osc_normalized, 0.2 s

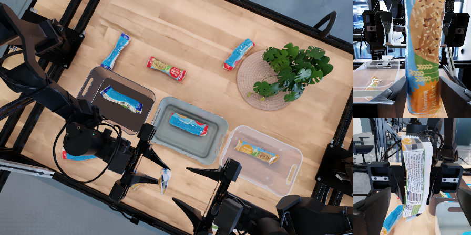R -200 -38 205, 2 99 -11, 100 -1 4, 66. L -205 12 165, -2 -100 4, -100 2 -2, 31. Camera -120 17 697, 9 4 -99, 41 -91 0

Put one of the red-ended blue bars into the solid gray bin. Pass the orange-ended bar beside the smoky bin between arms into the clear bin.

[-0.022, -0.001, 0.015, 0.042, 0.012, 0.000, -0.67, -0.001, -0.018, 0.007, -0.034, -0.001, -0.011, 1.00]
